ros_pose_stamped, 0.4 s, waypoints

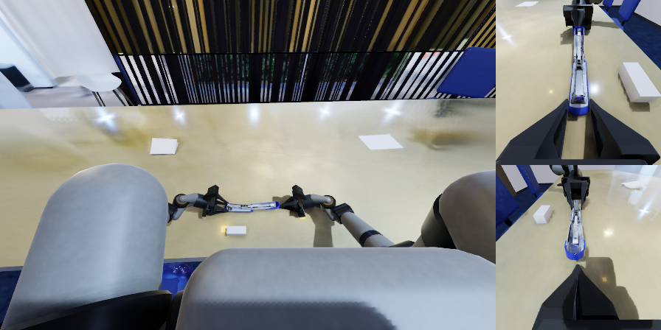R 442 -87 11, 0 92 -38, 100 0 -1, 0. L 439 156 16, 1 -89 -46, -100 -1 -1, 33. Base. Camera 65 60 672, 69 0 -72, 0 -100 0
right_pose: {position: {x: 0.4422, y: -0.0872, z: 0.0112}, orientation: {x: -0.590, y: -0.585, z: -0.391, w: 0.395}}
right_gripper: {position: 0.0000}
left_pose: {position: {x: 0.4386, y: 0.1563, z: 0.0160}, orientation: {x: 0.607, y: -0.602, z: 0.370, w: 0.362}}
left_gripper: {position: 0.0331}
base: {forward: 0.0000, left: 0.0000, turn_left: 0.000}

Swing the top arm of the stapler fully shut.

right_pose: {position: {x: 0.4461, y: -0.0708, z: 0.0344}, orientation: {x: -0.587, y: -0.587, z: -0.396, w: 0.393}}
left_pose: {position: {x: 0.4374, y: 0.1563, z: 0.0161}, orientation: {x: 0.607, y: -0.602, z: 0.370, w: 0.362}}
left_gripper: {position: 0.0000}
